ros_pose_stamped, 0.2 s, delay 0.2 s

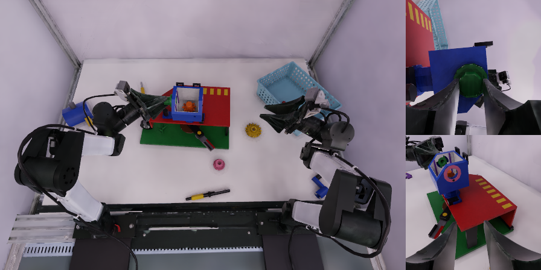R 299 -224 251, 50 85 13, 86 -51 1, 33. L 374 108 211, 64 -76 10, -9 5 99, 26. Camera -89 -10 837, 47 -2 -88, -2 -100 1
right_pose: {position: {x: 0.2994, y: -0.2243, z: 0.2509}, orientation: {x: -0.572, y: -0.330, z: -0.653, w: 0.370}}
right_gripper: {position: 0.0326}
left_pose: {position: {x: 0.3735, y: 0.1080, z: 0.2110}, orientation: {x: 0.636, y: 0.217, z: 0.265, w: 0.691}}
left_gripper: {position: 0.0259}

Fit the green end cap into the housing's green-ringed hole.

right_pose: {position: {x: 0.2994, y: -0.2243, z: 0.2507}, orientation: {x: -0.572, y: -0.331, z: -0.653, w: 0.371}}
right_gripper: {position: 0.0325}
left_pose: {position: {x: 0.3738, y: 0.1080, z: 0.2109}, orientation: {x: 0.638, y: 0.223, z: 0.263, w: 0.689}}
left_gripper: {position: 0.0383}
